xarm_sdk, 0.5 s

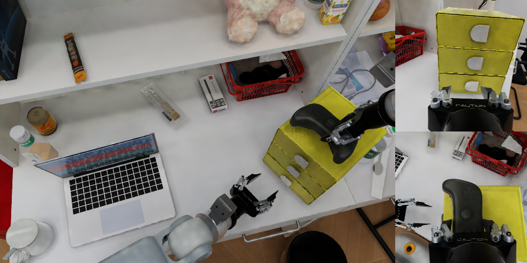R 439 -303 274, 28 17 -95, 49 -87 -1, 65. L 398 -171 90, 41 -81 -42, -88 -47 6, 64. Camera 175 73 922, 45 -10 -89, -21 -98 0
right.set_servo_cartesian([438.9, -303.3, 273.6, -179.6, -19.0, 29.3])
right.set_gripper_position(542)
left.set_servo_cartesian([397.9, -170.9, 89.8, 172.5, -64.8, -55.1])
left.set_gripper_position(536)

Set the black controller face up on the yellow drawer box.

right.set_servo_cartesian([439.4, -303.6, 274.3, -179.7, -19.1, 29.3])
right.set_gripper_position(202)
left.set_servo_cartesian([388.1, -185.1, 68.9, 176.6, -63.1, -58.4])
left.set_gripper_position(489)
